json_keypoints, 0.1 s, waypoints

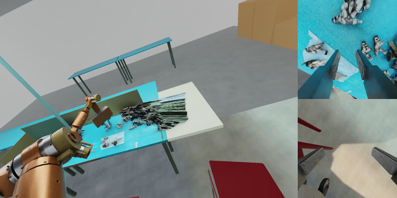R 575 -423 -230, 43 1 -90, 0 -100 -1, 84. L 499 933 69, -1 1 -100, 100 0 -1, 25. Base. Head 43 41. Camera 286 28 698, 52 67 -54, 60 -73 -33
{"right": {"points": [522.8, -424.1, -122.2, 574.6, -370.7, -229.6, 574.9, -474.4, -231.0]}, "left": {"points": [500.2, 932.3, 189.2, 522.0, 933.1, 69.0, 476.8, 933.0, 69.3]}, "base": [0.0, 0.0, 0.000], "head": [0.751, 0.721]}

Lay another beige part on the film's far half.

{"right": {"points": [522.7, -424.7, -122.0, 574.6, -371.2, -229.4, 575.0, -474.9, -230.9]}, "left": {"points": [538.4, 938.6, 179.2, 560.1, 947.1, 59.4, 518.2, 932.5, 59.0]}, "base": [0.0, 0.0, -0.002], "head": [0.744, 0.720]}
